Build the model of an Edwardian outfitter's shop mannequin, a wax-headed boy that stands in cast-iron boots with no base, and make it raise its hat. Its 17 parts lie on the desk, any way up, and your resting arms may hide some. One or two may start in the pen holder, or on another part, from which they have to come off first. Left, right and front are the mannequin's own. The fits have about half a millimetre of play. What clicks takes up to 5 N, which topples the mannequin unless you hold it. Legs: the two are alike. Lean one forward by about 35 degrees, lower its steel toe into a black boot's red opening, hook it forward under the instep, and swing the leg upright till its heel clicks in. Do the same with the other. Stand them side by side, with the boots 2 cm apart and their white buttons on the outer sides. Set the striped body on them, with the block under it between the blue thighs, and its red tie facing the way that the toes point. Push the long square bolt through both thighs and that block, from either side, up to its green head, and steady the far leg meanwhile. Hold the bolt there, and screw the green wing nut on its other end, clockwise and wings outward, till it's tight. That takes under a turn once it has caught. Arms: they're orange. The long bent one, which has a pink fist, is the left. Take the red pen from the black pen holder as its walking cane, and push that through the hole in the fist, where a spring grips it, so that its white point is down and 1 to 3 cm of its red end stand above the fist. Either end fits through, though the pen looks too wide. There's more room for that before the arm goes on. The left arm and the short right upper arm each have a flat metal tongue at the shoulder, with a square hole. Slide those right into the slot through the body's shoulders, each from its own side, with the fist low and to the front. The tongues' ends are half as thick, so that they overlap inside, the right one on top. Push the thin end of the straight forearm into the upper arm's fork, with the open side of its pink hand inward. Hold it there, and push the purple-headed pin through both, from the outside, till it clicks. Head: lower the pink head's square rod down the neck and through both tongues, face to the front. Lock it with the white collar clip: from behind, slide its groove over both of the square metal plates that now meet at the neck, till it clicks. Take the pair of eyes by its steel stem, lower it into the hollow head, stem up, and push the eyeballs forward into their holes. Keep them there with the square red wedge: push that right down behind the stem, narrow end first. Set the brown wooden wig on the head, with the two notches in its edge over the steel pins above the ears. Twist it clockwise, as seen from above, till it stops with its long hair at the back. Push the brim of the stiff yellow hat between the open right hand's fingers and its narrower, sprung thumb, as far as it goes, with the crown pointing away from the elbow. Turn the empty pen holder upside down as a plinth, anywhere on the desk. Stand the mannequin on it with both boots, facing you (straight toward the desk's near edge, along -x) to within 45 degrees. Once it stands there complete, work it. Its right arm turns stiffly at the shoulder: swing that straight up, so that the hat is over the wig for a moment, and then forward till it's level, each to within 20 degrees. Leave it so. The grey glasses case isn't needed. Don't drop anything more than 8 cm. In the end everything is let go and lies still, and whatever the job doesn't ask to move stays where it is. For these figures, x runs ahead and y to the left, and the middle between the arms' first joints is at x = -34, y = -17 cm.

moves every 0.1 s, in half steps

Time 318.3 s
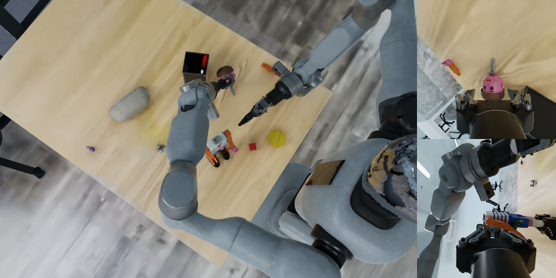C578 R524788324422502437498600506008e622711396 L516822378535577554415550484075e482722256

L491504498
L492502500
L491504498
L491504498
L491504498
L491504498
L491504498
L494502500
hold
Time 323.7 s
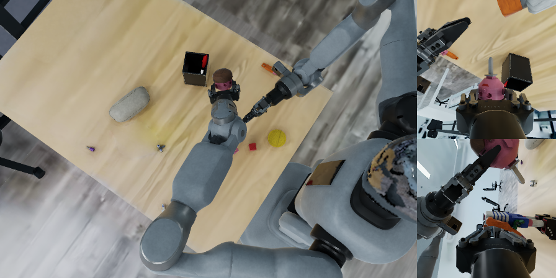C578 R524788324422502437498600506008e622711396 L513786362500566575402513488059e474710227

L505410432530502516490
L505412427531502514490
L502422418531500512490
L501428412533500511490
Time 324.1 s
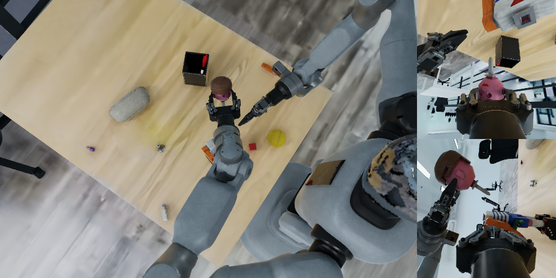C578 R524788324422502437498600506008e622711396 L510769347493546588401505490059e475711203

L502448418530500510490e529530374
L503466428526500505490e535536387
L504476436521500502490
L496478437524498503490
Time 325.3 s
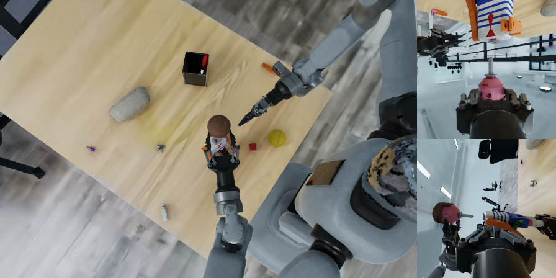C578 R524788324422502437498600506008e622711396 L508757315488503599401500488059e496718160

L495504491
L496512493e505510494
L496512495e505510496
L494510495502500501490
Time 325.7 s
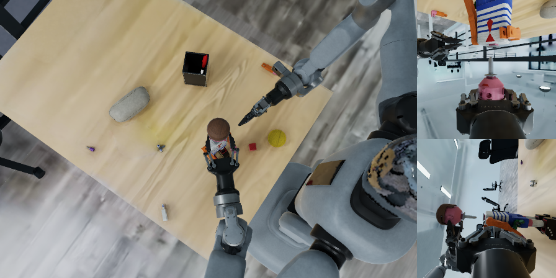C578 R524788324422502437498600506008e622711396 L508759314488503599401500488059e497719159

L497508497
L497510497
L499504498
hold
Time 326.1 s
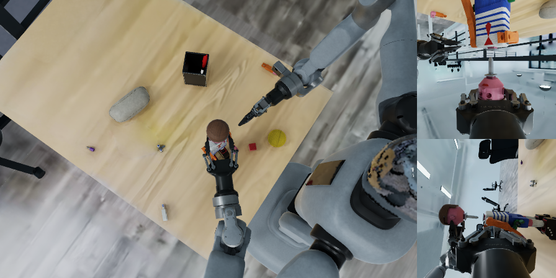C578 R524788324422502437498600506008e622711396 L507761313488502599401499488059e496720159

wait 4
L500506500
L498510499502502499490
L498512499
L496512499
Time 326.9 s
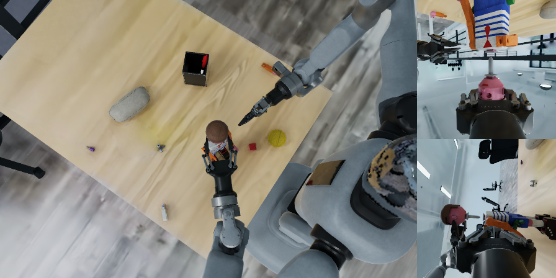C578 R524788324422502437498600506008e622711396 L507762313489501599401500489059e496720159

L499512498501502502490
L498510499
L498508499
hold
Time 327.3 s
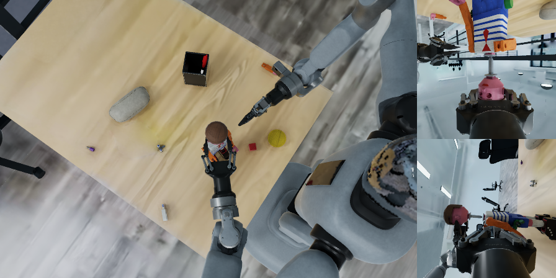C578 R524788324422502437498600506008e622711396 L506764312490500599401499490059e496720160

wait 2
L502504501
L502510501
L500510500
L498510501
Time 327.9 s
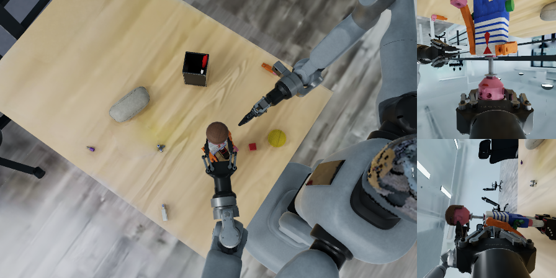C578 R524788324422502437498600506008e622711396 L507765313490500599401499490059e495721161

L498512501
L500512500
L499506498
L500502500
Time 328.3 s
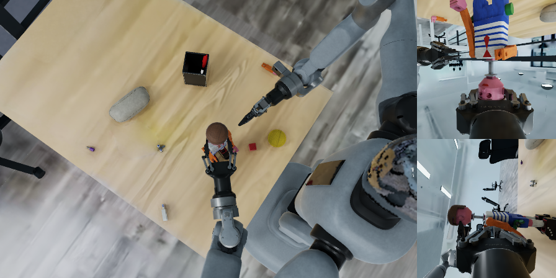C578 R524788324422502437498600506008e622711396 L507767313490500599401499490059e494722162

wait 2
L500508500
L500514500
L500516500
L500514500
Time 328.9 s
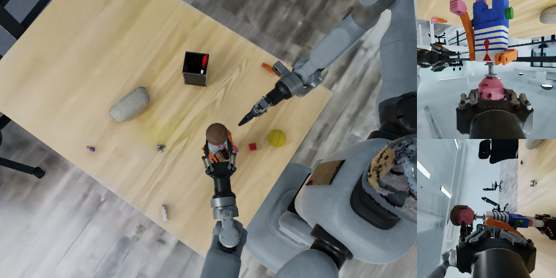C578 R524788324422502437498600506008e622711396 L507769313490500599401499490059e494723163

L500514500
L500514500
L500512500e505512496
L500506500e507510494
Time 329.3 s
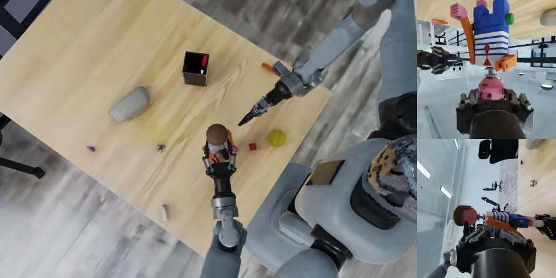C578 R524788324422502437498600506008e622711396 L507771313490500599401499490059e493724163

hold
hold
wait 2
L500506500
L500510500
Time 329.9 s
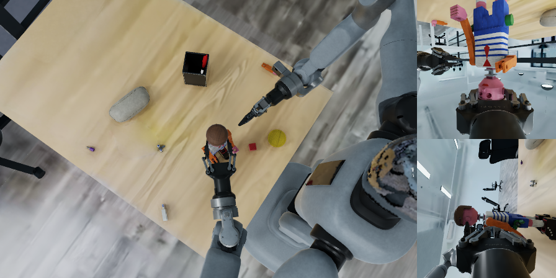C578 R524788324422502437498600506008e622711396 L507772312490501599401499490059e494725163

L500510500
L500508500
L500512500
L500510500
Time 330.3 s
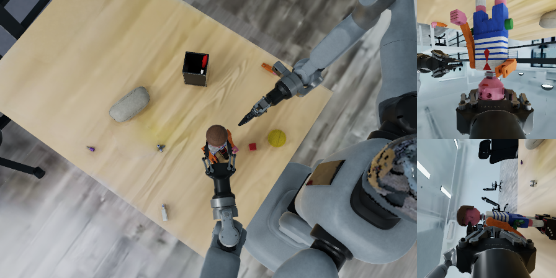C578 R524788324422502437498600506008e622711396 L507774313490500599401499490059e493726164

L500504500e505508494
Le507508494
hold
hold
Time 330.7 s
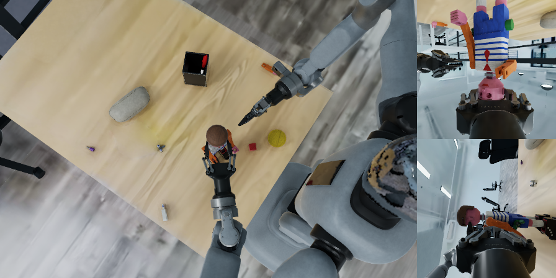C578 R524788324422502437498600506008e622711396 L507774313490500599401499490059e494727163

hold
L500502500500500500521
L500502500500500500521
L500502500500500500518
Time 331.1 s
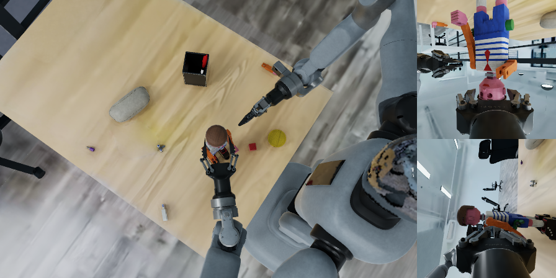C578 R524788324422502437498600506008e622711396 L507774313490500599401499490075e494727163

L500502500500500500506
hold
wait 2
L501500483
L503500468
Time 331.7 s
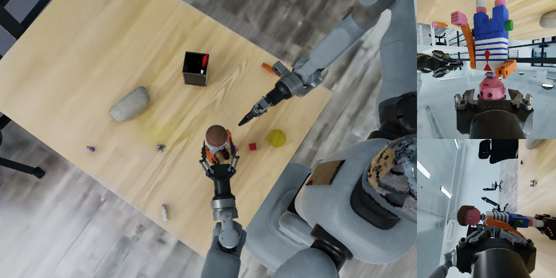C578 R524788324422502437498600506008e622711396 L507774311490500600401499490078e495725161

L498504444496498499500
L499504434
L497506434496498499500
L481516443489496499500
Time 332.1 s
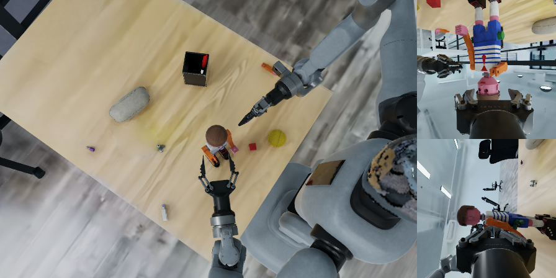C578 R524788324422502437498600506008e622711396 L505776298489504599401499489078e504718152

L465520446485494498500
L457524448483494499500
L458522450484494501500
L453524449484494501500
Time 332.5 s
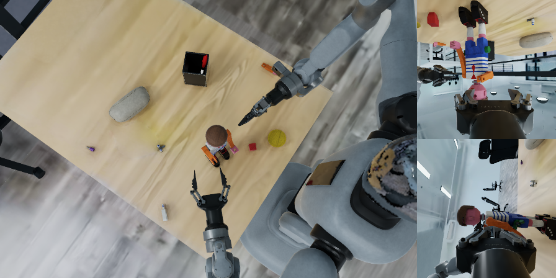C578 R524788324422502437498600506008e622711396 L498781287486516598401498486078e514711144

L451526448483494499500
L451530450483496499500e529466485
L453532449481496499500e524468491
L456536451481496499500
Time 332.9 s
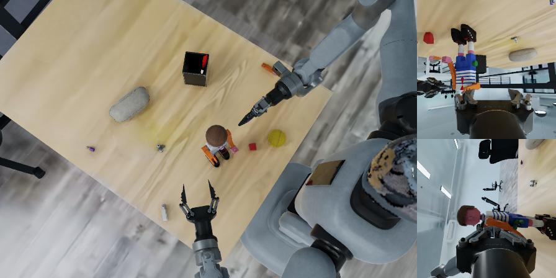C578 R524788324422502437498600506008e622711396 L489787277483528595401498483078e520705141

L456538451481496499500
L456542451480496498500
L456542451480496498500
L458542452480496498500
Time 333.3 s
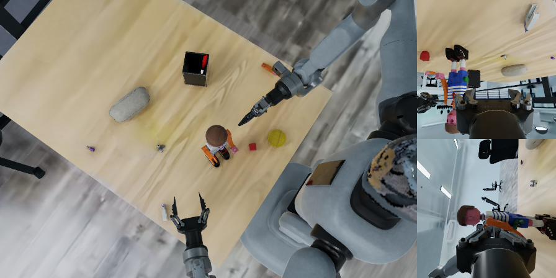C578 R524788324422502437498600506008e622711396 L482796268482541590402497482078e523703140

L457544454480498498500
L458544456482498497500
L457546454482498497500
L461548455482500495500
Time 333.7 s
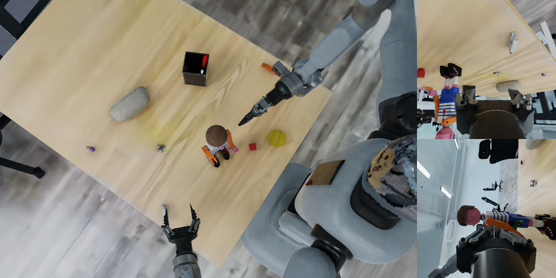C578 R524788324422502437498600506008e622711396 L474806259484553583402498482078e523703140

L460548458482500495500
L458550458482500497500e478502511
L463548459484500496500e476504511
L468544462486500496500
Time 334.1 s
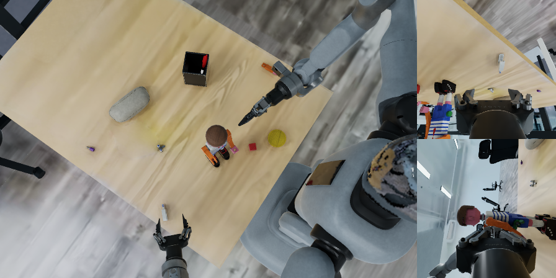C578 R524788324422502437498600506008e622711396 L467815251486563577401499483078e520704142

L475530472491500497500
L481526485493500498500
L483528491493500498500
L486526494493500498500
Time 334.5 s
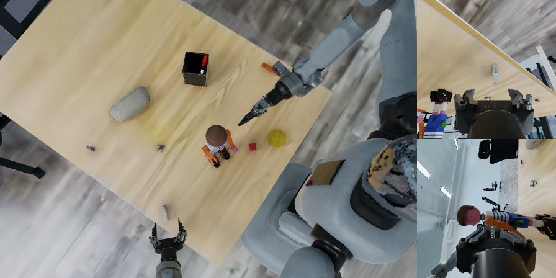C578 R524788324422502437498600506008e622711396 L464821248487567573401500483078e517706143

L488520493
L490514495498500499500
L493512496497500497500
L493512496
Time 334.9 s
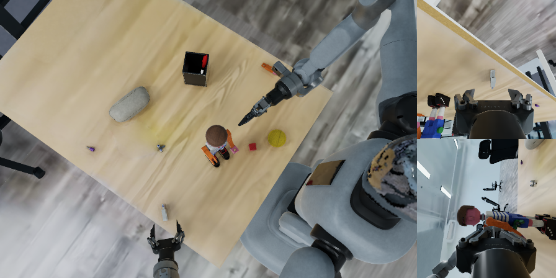C578 R524788324422502437498600506008e622711396 L462824247488569572401501483078e515708144

L491510498498500499500
L493512496
L493510498
L498504499
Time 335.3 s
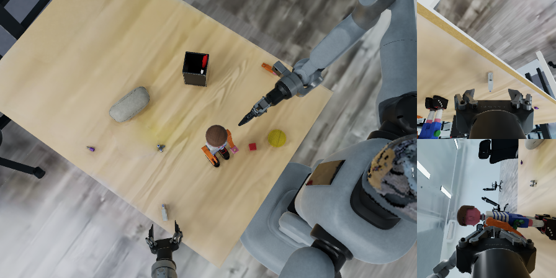C578 R524788324422502437498600506008e622711396 L461826246489569571401501483078e514709144

L500502500
hold
hold
L499512511498500501460
L498522520498500501460
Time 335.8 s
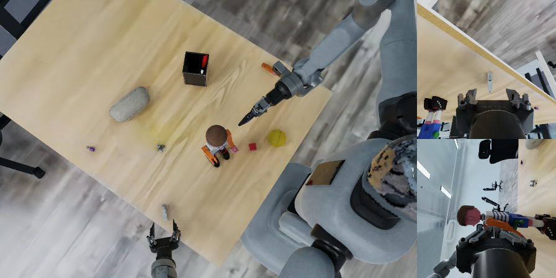C578 R524788324422502437498600506008e622711396 L460828248488569571401501483058e513710145

L500524521499502498464
L498520513499500498483
L497512505500498500493
L500510506
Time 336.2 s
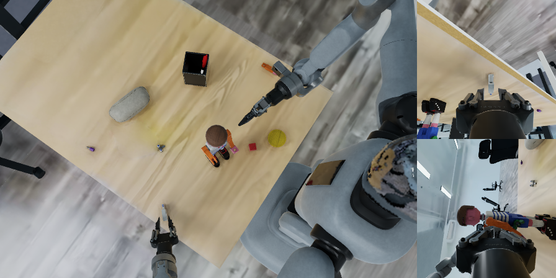C578 R524788324422502437498600506008e622711396 L460831251489570571401501483032e510713147

L498510507
L499510511
L498510507
L498510509
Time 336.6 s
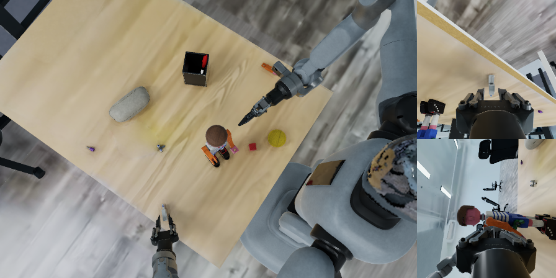C578 R524788324422502437498600506008e622711396 L460833253489569571401501483032e508715148

L498510507
L499508504
hold
hold
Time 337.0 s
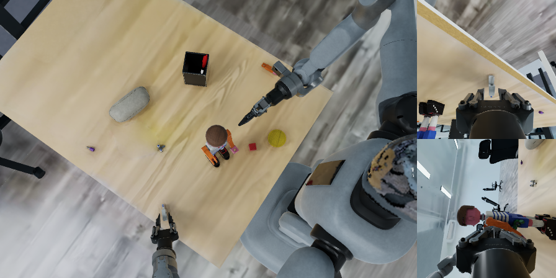C578 R524788324422502437498600506008e622711396 L460834254489569571401501483032e508716149

hold
hold
L499500498498500501468
L499500498498500501468
L500498500500500500480
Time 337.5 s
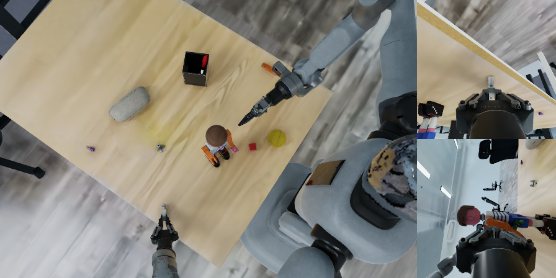C578 R524788324422502437498600506008e622711396 L460834253488570570401501483012e508716149

L501498502500500500489
L501496502500502500489
L501496502500502500489
hold
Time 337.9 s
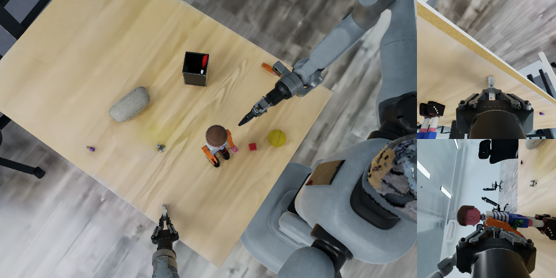C578 R524788324422502437498600506008e622711396 L460834253489570571401501484013e508716149

L496498501
L496498501
hold
hold
hold
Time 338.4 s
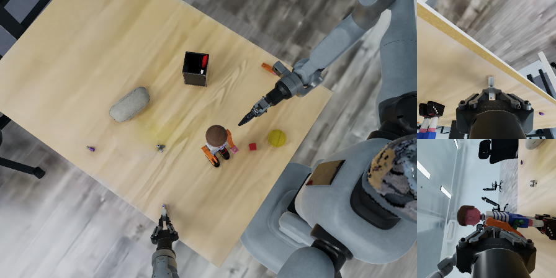C578 R524788324422502437498600506008e622711396 L460834253489570570401501484013e508715148

R479478500502496508511 L501486502
R458456500505492515511 L500474500
R450446500506490519508 L500468500
R443438498509486522500 L508444514508498491490
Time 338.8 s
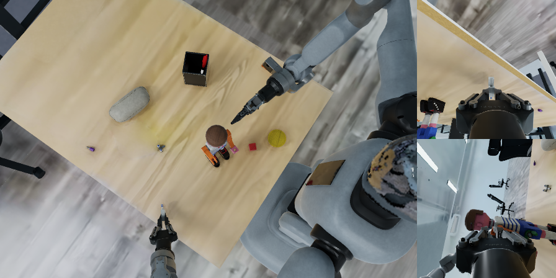C578 R517780324426496433487599508018e617709396 L460829254490570571401502484013e510714147

R435430499510484526500 L514418527516498483490
R427422501511484530500 L518410540520498477490
R427424501511484530500 L523414547523496472490
R427424501511484528500 L528416552525498472490
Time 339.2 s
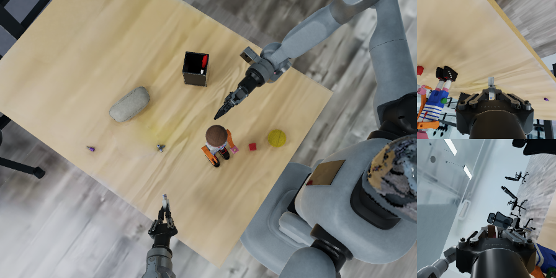C578 R503765323436487424467594512018e606707394 L464812262500559581404523483013e512711145

R427424501511484528500e453500491 L526416551525498472490
R428434482510486526500e453508489 L526416551524496470490
R427442466507490523500 L526416551524496470490
R442462446503494511500 L526426544522498475490
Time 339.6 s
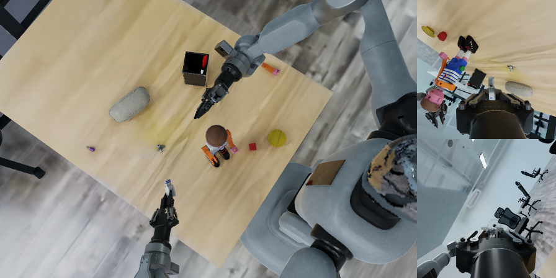C578 R489753318446482418451586514018e596707392 L469795272509543590412546487013e512711145

R453478441 L522438539519500480490
R466486443 L521446535515500481490
R483490463 L521444535517498480490
R496496487 L522438537519498480490
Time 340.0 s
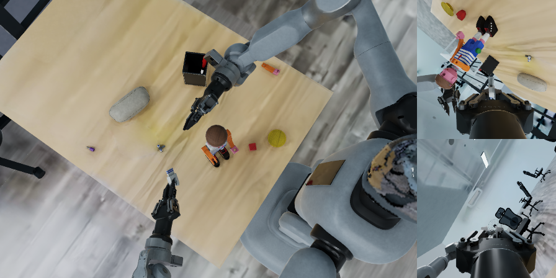C578 R483750310446482417450586514018e590706390 L472783280512529595420560492013e512712146

L523446535515500481490
L521446535515500481490
L522440537518500478490
L523444535517500480490
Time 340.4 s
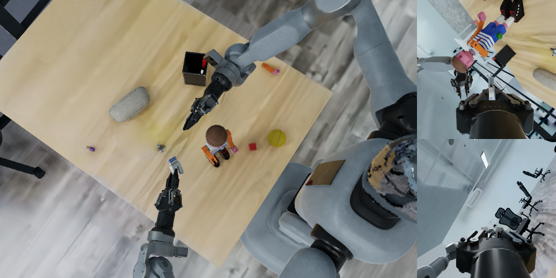C578 R483750310446482418450586514018e590707390 L476771287515516598430572499013e510713147

L523446535515498481490
L523444535517498480490
L522448533516500483490
L515468521509500489490
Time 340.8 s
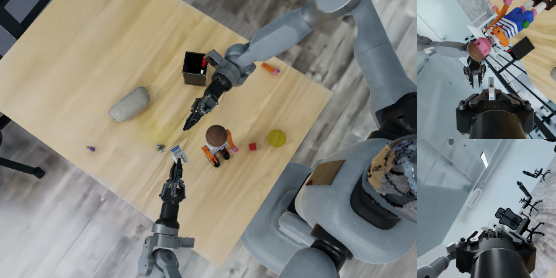C578 R483750310446482418450586514018e590707390 L479761293515504599440580506013e509714148

L512472517508500491490
L512472517507500489490
L513472517508500491490
L510478514507500494490
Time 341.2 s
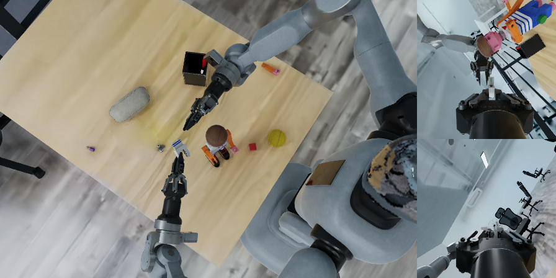C578 R483750310446482418450586514018e590707390 L481756296514498599445583510013e508715148

L508482512507500494490
L507484508505500494490
L506486507503500497490
L506488507503500497490
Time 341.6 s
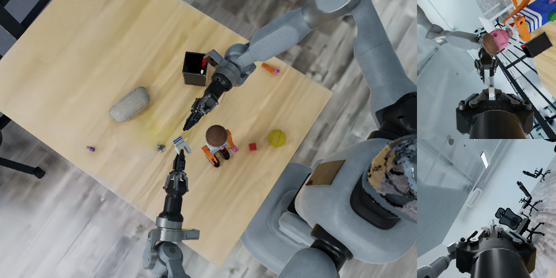C578 R483750310446482418450586514018e590707390 L482753298514494599448584512013e508715149

L507488508503500495490
L507488508505500494490
L506490505
L503496503
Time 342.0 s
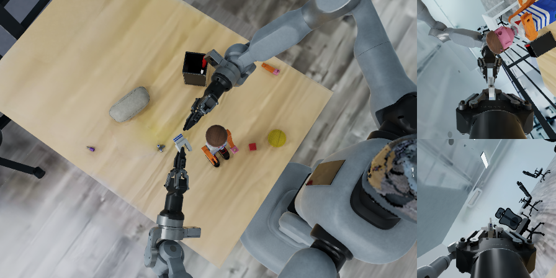C578 R483750310446482418450586514018e590707389 L482751299514492599450585514013e507716149

hold
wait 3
R490496486
R482494474498502501500
R488492472
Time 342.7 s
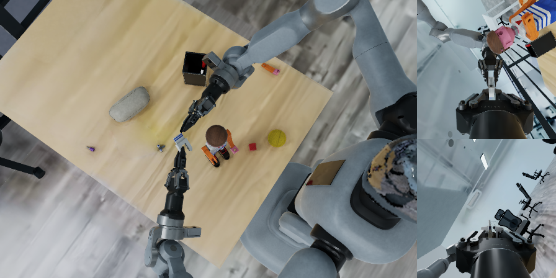C578 R481750308445481418450586514018e588707389 L483751299514492599450585514013e507716149

R491496476
R487496479
R487494479
R491494484
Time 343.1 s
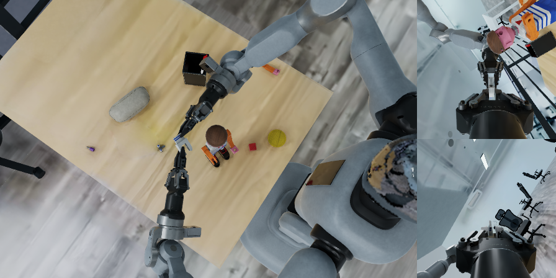C578 R479749304445481418450586513018e586707388 L483751299514492599450585514013e507716149

R494496487
R494498487
R494496487
R493496485
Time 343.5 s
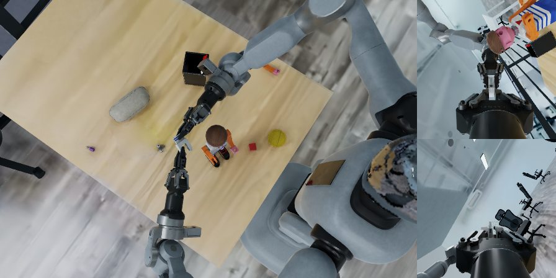C578 R478748302445481418450586514018e585707387 L483751299514492599450585514013e507716149

R492496488
R495498491
R499500496
hold
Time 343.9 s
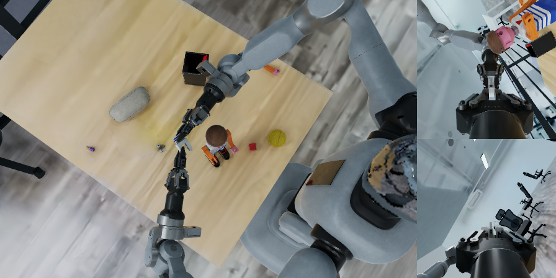C578 R477748301446481418450586513018e584707387 L483751299514492599450585514013e507716149

hold
hold
R499500498500500500482
R499500498500500500482
R499500498500500500490
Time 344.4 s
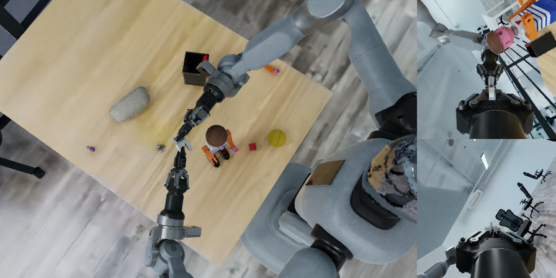C578 R477748301446481418450586513005e584707387 L483751299514492599450585514013e507716149

hold
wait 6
L502500499500500500521
L502500499500500500521
L500500500500500500517
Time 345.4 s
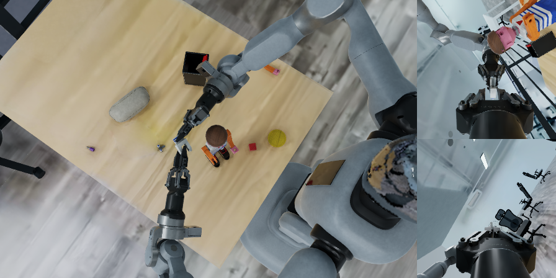C578 R477748300445481418450586514005e584707387 L483751299514491599450585515029e507716149

L498502499498498501505
L498502499
L498502499
L496504499
